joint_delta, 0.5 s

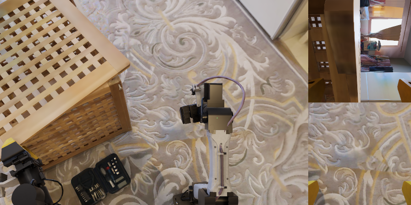R joints -14 77 97 -83 -6 -11, 276 -278 310, 47 0 -88, -2 -100 0, 94. L joints 20 43 79 -36 2 -90, 219 299 500, 95 30 0, 0 0 100, 80. Camera -83 -23 1293, 40 -9 -91, -23 -97 0

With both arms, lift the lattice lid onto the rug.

L487526463562492498464
